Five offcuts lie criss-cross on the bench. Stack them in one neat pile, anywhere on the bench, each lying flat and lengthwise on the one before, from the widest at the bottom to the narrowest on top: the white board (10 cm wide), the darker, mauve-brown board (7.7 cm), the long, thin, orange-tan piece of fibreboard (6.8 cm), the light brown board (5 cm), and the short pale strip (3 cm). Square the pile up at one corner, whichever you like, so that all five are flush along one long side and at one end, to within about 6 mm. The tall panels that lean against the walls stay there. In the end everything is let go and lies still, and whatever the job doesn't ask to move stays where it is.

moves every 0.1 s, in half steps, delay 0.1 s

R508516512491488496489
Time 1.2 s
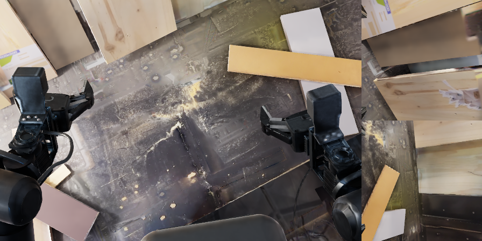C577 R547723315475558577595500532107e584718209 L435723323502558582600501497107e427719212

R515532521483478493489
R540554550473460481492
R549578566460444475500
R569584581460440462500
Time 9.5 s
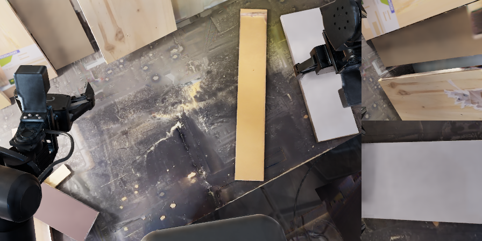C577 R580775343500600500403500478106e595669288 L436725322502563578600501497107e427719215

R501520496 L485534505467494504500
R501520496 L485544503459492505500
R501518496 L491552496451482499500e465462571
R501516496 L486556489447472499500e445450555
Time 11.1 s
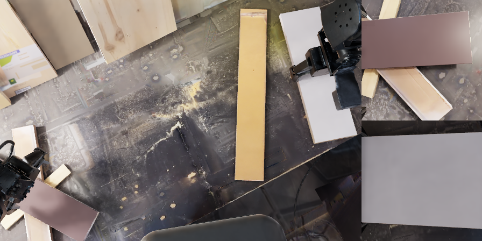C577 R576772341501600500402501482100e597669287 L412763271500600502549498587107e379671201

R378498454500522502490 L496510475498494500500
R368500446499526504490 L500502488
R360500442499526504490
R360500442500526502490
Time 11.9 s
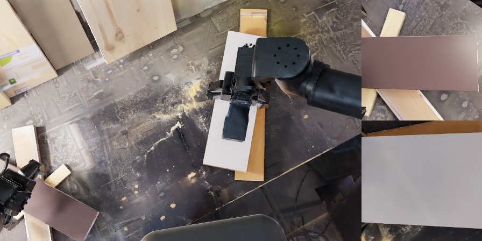C577 R525771323502600500403502522100e591682284 L411765266500600500546500589107e377666200

R349500436499526506490
R349498436499524504490
R358498442497522504490
R364498445497522504490
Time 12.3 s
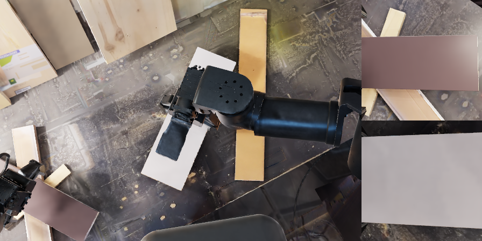C577 R497772312501600500409501541100e575693282 L411765266500600500546500589107e377666200

R397514461500518502490
R424528470500512502490
R464532483500506500490
R485524491
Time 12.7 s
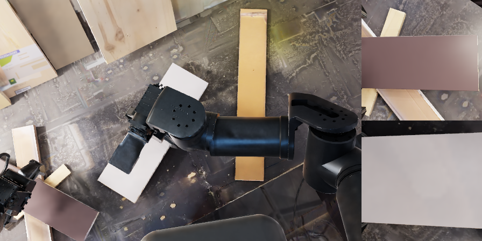C577 R479776305500600500414500552100e558698279 L411765266500600500546500589107e377666200

R496512499
hold
R496496501
R498496502
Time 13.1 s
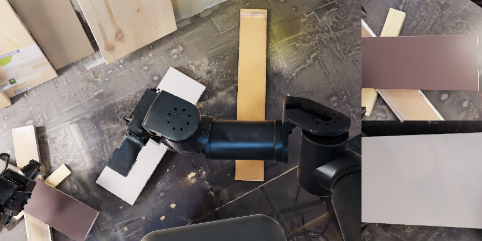C577 R478778304500600500415500552100e556699278 L411765266500600500546500589107e378667200

R498496502
R498496502
R498498502
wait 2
R498502502 L504510501
R497508504 L506522499
R500510502 L504530499
R502508500 L498532500
R500506498498502498514 L498524500
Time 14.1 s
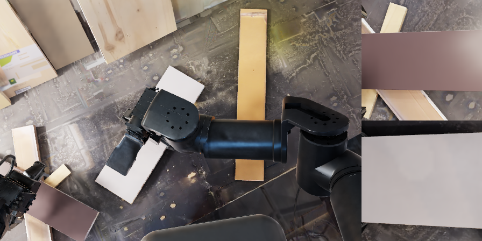C577 R478779305500600500414500552100e555699278 L413769266501600500546499589107e379671199

R501506496498502498507 L496514499
R501504496500500500506 L496508501500498502460
R503504496 L494506501500498502460
R505496497 L496504501500498502460
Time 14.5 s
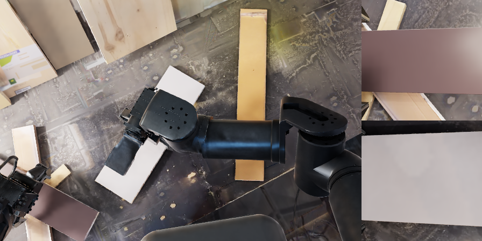C577 R477779305500600500415500552106e555699278 L413771266500600500546499589090e380674199

R505488497 L494504501500498502479
R502478498 L494502501500498502483
R502472502 L494502501500498500483
R511468508500498500500 L496488501500498500482
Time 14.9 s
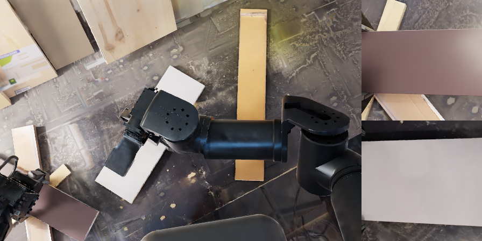C577 R478776304501600500415501552106e556698279 L413771266500600500546500589077e380673199

R522466512500496500500 L496472501
R551478521500490500490 L511464508500508500490
R575492526500484500490 L522468514500518500490
R607500538502480500492 L549480531502536500490
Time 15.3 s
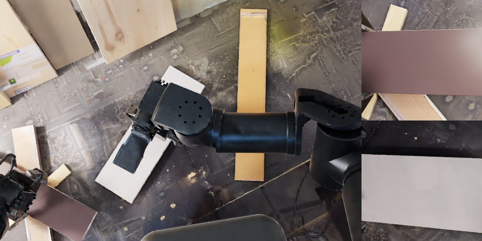C577 R484771306500600499411501546101e564696281 L413767266500600499548501588077e379672200

R622500542502476500500 L569490545502550500490
R634500548500474498500e601452512 L589496559503560496490
R634498548500474498500 L593496570503566496490
R636498549503474496500 L599494573502568498490
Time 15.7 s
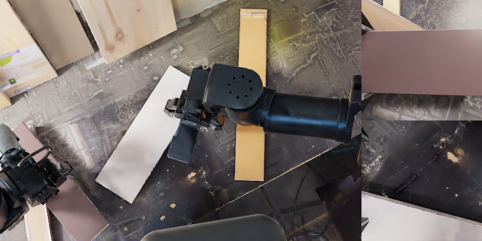C577 R506771313499600499404500528096e582689283 L427766273499600498578501563077e385685207

R636500547502476498500 L598494575504570499490
R620500542500480498500 L598492575504570499490e551530621
R607500539501482496500 L597492572502570500490e556510632
R570504527502488498500 L597492572502572500490
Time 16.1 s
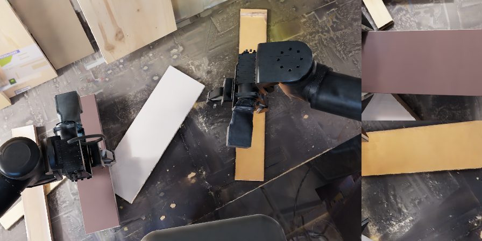C577 R530771321500600499401500510096e596681283 L447766285500600499599500517077e397696227

R547510519502494498500 L597492572504572501490
R521508506 L592496567504566501490
R510504502 L588498563502562500490e587462617
L566514549500548500490e571462590
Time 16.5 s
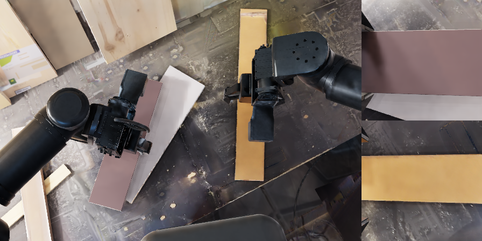C577 R538772324500600500400500506096e598678282 L467766297501600499594499467077e412696250

L539524542504534503490
L517526519502516502490
L511520504
L502510502e500486510
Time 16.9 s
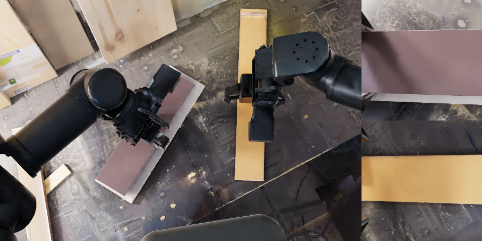C577 R538772324500600500400500506096e598678282 L474771303500600501585500448077e423692261

L502504498e496486509
L495496505
L499496504
L502496502
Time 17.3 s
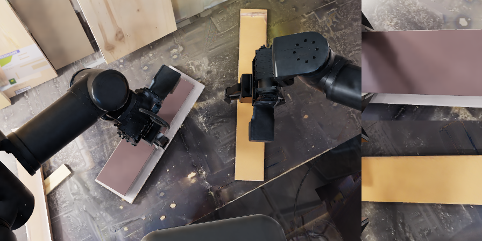C577 R538773324501600500400501506096e598678282 L474772303500600500586500448077e423691262

hold
hold
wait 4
R500506500 L496500497
R502514502 L491502494
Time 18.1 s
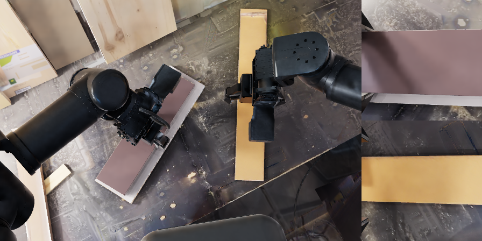C577 R538773324500600500400500506096e598678282 L474772303500600500585500448077e422690262

R500520500 L491504494
R499522496 L493506495e489488504
R497518495 L498506498e493484507
R499512496 L496504501
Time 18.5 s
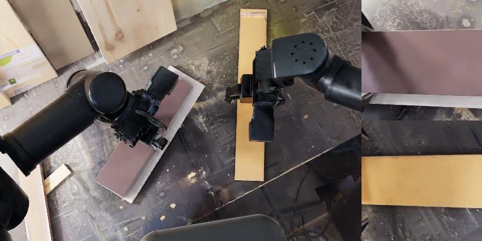C577 R539776325501600501400500506096e597679282 L473773302500600500586500448077e421690262

R497506495
R497504495
R496502497
R496502497
R498502498
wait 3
R498502500498500500460 L500502500498498500528
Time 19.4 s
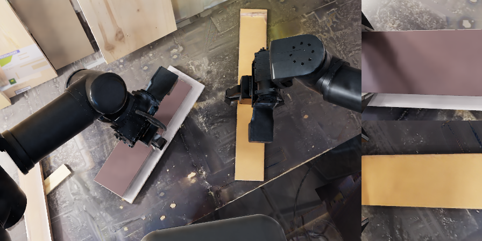C577 R539777324501600500400501506096e597680282 L473773302500600500585500448077e420688263

R498504498498500500460 L500504500498498500528
R498502500500500500463 L498502500500500500524
R500502500500500500483 L496502499500500500508
R500500500500500500483 L498486500
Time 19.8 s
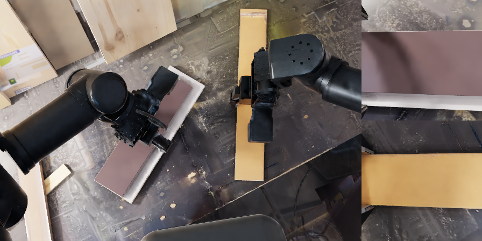C577 R538777324501600500400501506068e596680283 L473773302500600500586500448104e420688263

R500500500500500500483 L498472500e486476510
R500484500 L487460496502496500500e467472502
R500470500 L469456490502492502500
R486442501502504502490 L439476469500482502476
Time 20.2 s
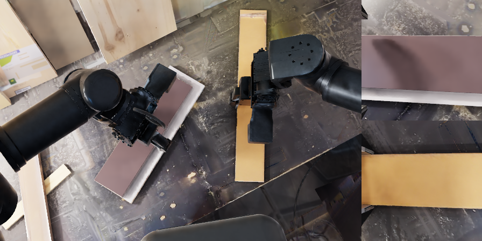C577 R538776323501600499400501505068e597680283 L472767301500600500587499451105e416685262

R471422503502508502490 L417492455502474500476
R434436496502514502490 L392504434500464500482
R406460491502522500490 L384502424498460500495
R370482475500524502490 L374502420498458500500
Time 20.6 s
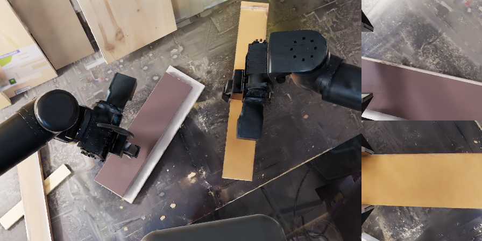C577 R531765323502600500401502515068e596678283 L454765293500600501596500470082e399683249

R353494468499526504490 L376502421498458500500
R348498465499528504490 L376502421498458500500
R348498465500528502490 L376502421498458500500
R358498466500526502490 L389502429498462502500e459446401
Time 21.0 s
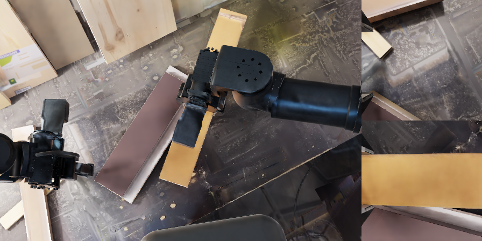C577 R503763318501600500407501536068e580686286 L429765278501600500600499501081e383674226

R366498468500526502490e382534489 L400502435498466502500e470448417
R398506478500520502490 L435502454500478500500
R424516480498512502490 L455500468500488502500
R465520494498506500490 L485500483
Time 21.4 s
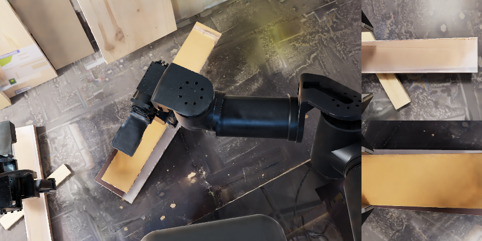C577 R481764313500600500414500550068e560692284 L412765268500600500598499521081e377665212

R486520498 L493500493
R500514500
R500504498
hold
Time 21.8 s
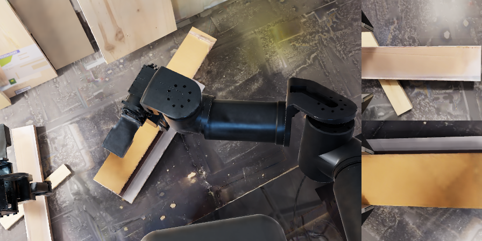C577 R478768313501600499415501552068e555693283 L411765267500600500597500523081e377664211

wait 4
R498504500 L502514498
R498510500 L502528498
R498512500 L503538496
R500512498 L499538496
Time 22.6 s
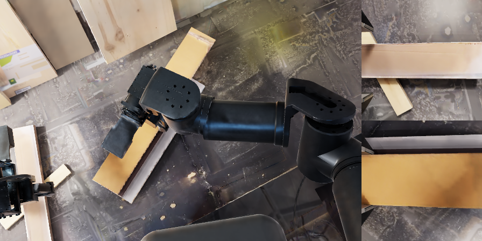C577 R477768312500600499414501552068e555693283 L411768267501600501598499522081e377665211

R500506500 L499528496
R502504500 L498520498
L498510500
L498506500
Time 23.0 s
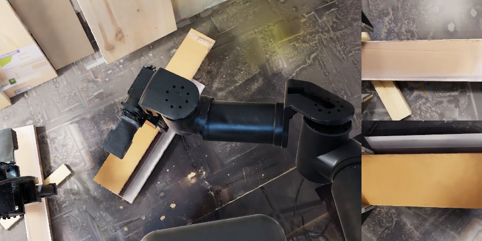C577 R477769312501600499414501552068e555693283 L412773266501600501598499522081e378668212

L496504499
L496504499
L496504499
L496504499
hold
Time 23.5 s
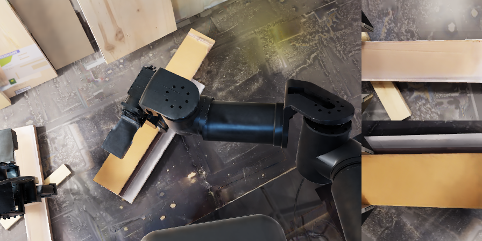C577 R477769312501600499414501552068e555693283 L411773266501600500598499522081e378668212

hold
hold
hold
R500500500502502500529 L500502500498498502460
R500502500502502500529 L500502500498498502460
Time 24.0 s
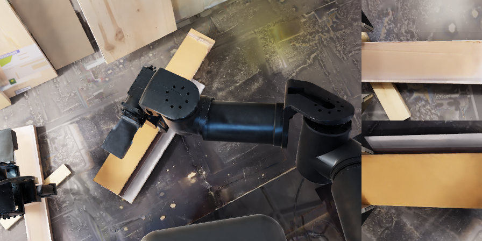C577 R477770312501600500415501552070e555693283 L411773266500600500597500523076e378668212

R500502498500500502523 L500502502500500500464
R500500500500500500507 L498500502500500500483
R502484500 L498500502500500500483
R498468500 L498498502500500500483
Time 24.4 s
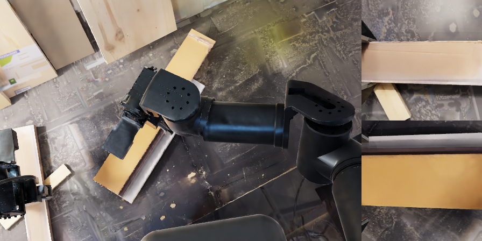C577 R477769312501600499415501552096e556693283 L411774266500600499597500523053e378668213

R512438502 L498484502
R530414503 L498472502
R568426506 L512446512502504500490
R597448503 L527430521502508500490
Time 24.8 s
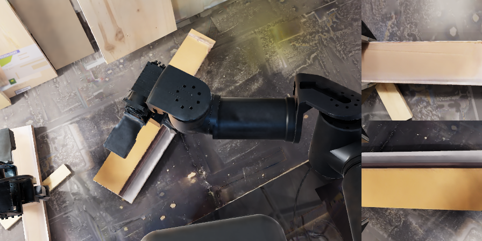C577 R482757311501600499415501552096e563690285 L411770266500600499597500523053e378667213

R630478499e630470499 L555446542502520500490
R641494495e639466486 L579470559502528500490
R653500497 L608486576503536496490
R653500495 L615492586503540496490
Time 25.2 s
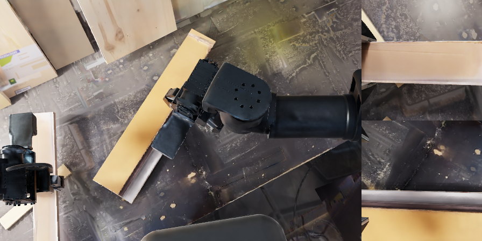C577 R506753310500600500414500552096e587685283 L423762273499600498600501507053e380671220

R652502491 L623494587502540498490
R652500491 L621494587502540498490
R638500492 L621494587502542498490e595544615
R625500494 L619494586502542500490e607528615
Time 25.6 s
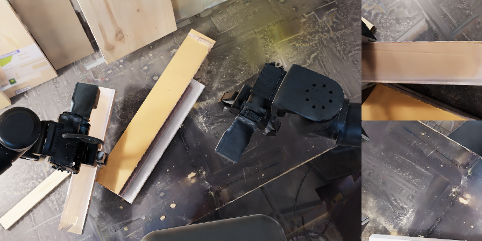C577 R535753309500600500414500551096e610677273 L446762289500600499598500478053e394683241

R586500495 L615494582502538498490
R558500496 L606492578502534500490
R523498498 L577498559502526500490
R508498499 L555504542502518500490
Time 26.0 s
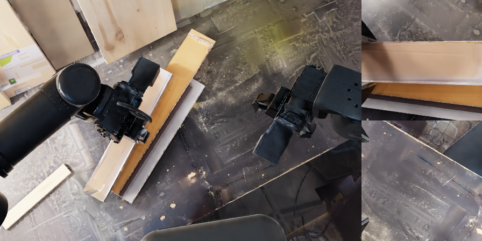C577 R551753308500600500415500552096e621671266 L468763304500600499589499454053e414686261

L525510521500508500490e532480528
L510512510e511480518
L495506507
L497500504
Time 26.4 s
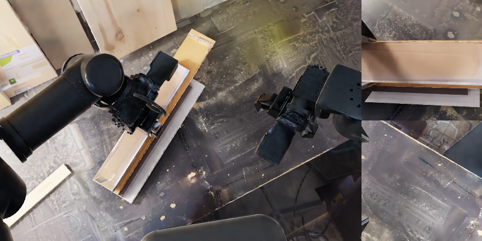C577 R551753308500600500415500552096e621670265 L473765307501600499586499449053e421684266

L500496502
L501496504
L501496504
L501496504
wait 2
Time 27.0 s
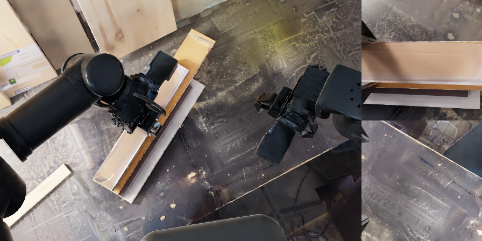C577 R551753308500600500415500552096e621670265 L473765308500600500586499449053e421684266

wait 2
L498506500
L496510497
L497512495
L499510496
L498506498e495488505
